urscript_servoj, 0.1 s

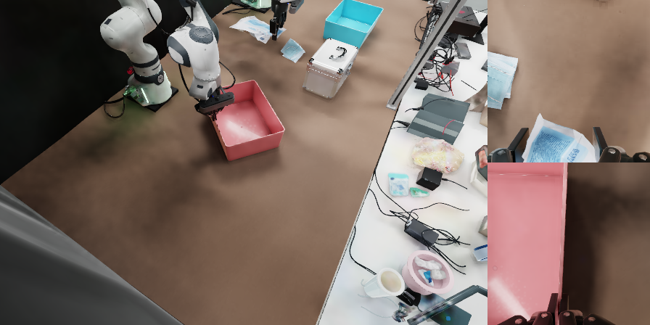R joints 2 -9 -11 -160 1 151 25, 370 -577 108, 0 4 -100, -57 -82 -3, 5. L joints -35 30 -27 -95 19 122 -73, 370 -40 185, 4 1 -100, 6 -100 -1, 65. Camera 847 -1152 867, -29 49 -82, 86 52 1
servoj([0.0388, -0.1646, -0.1964, -2.8003, 0.0126, 2.6301, 0.4329]) # right
rq_move(241) # right
servoj([-0.6189, 0.5222, -0.4737, -1.6642, 0.3299, 2.1273, -1.2674]) # left
rq_move(66) # left

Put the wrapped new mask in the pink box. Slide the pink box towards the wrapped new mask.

servoj([0.0880, -0.2580, -0.1428, -2.8814, -0.0146, 2.6331, 0.4221]) # right
rq_move(254) # right
servoj([-0.6415, 0.6175, -0.4605, -1.5177, 0.2884, 2.0544, -1.3258]) # left
rq_move(180) # left
